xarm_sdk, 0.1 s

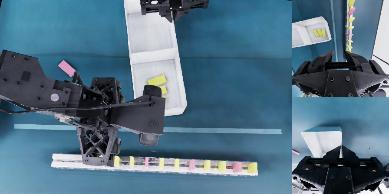R 246 -49 65, 0 -1 -100, 12 -99 1, 2. L -53 70 161, -2 -22 -97, -100 6 0, 40. Camera -167 6 798, 27 1 -96, 1 -100 -1
right.set_servo_cartesian([245.8, -49.3, 65.3, 179.4, 0.0, 6.9])
right.set_gripper_position(27)
left.set_servo_cartesian([-52.8, 69.7, 161.3, 179.8, -13.0, -93.1])
left.set_gripper_position(507)

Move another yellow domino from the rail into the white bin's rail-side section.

right.set_servo_cartesian([244.8, -49.1, 63.3, 179.0, 0.3, 6.6])
right.set_gripper_position(0)
left.set_servo_cartesian([-100.5, 98.8, 149.7, 180.1, -16.6, -95.9])
left.set_gripper_position(539)
